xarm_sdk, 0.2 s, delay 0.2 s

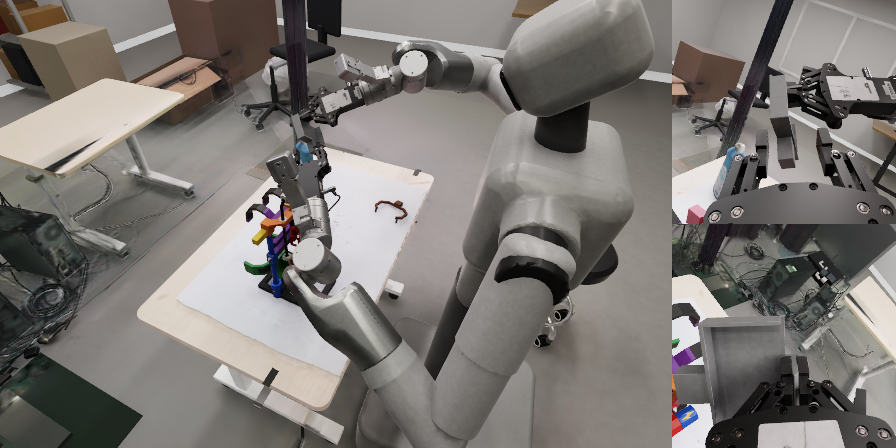R 499 -57 447, 80 51 -33, 60 -57 56, 4. L 438 53 428, 53 -80 27, -82 -41 41, 37. Camera 95 614 844, 32 -65 -69, -90 -44 0
right.set_servo_cartesian([498.7, -56.8, 447.3, 120.4, -49.5, 98.4])
right.set_gripper_position(48)
left.set_servo_cartesian([437.6, 52.6, 427.8, 57.1, -60.5, 63.1])
left.set_gripper_position(453)

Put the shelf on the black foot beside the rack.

right.set_servo_cartesian([498.9, -35.9, 477.1, 113.6, -47.2, 107.8])
right.set_gripper_position(0)
left.set_servo_cartesian([437.5, 52.7, 427.9, 57.1, -60.6, 63.1])
left.set_gripper_position(457)
